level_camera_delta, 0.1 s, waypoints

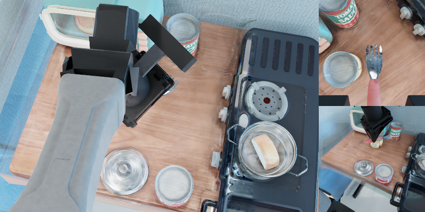R -48 645 259, 27 91 32, 67 6 -74, 18. Camera 747, 0 92 38, 100 0 0

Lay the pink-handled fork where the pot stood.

R456532491491554497485
